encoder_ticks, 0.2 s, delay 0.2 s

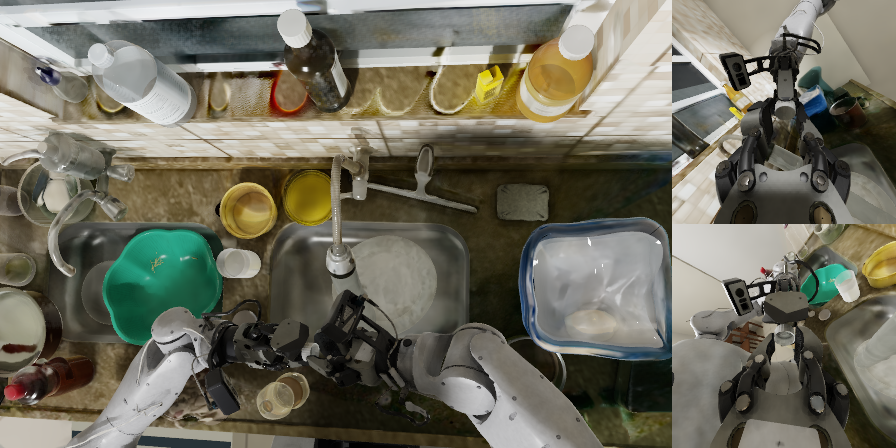R joints 67 -44 -55 -117 69 -30 30, 339 -10 339, 0 94 -35, 71 -25 -66, 27. L joints 59 -51 -59 -113 82 -33 36, 341 8 331, 1 -94 34, -71 -25 -66, 27. Camera 450 -194 1290, 9 16 -98, 3 -99 -16
2807,1544,1423,721,2831,1710,2384,27,2718,1473,1371,763,2985,1669,2456,27

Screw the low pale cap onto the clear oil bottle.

2807,1544,1423,722,2831,1710,2384,19,2718,1473,1371,763,2985,1669,2455,21
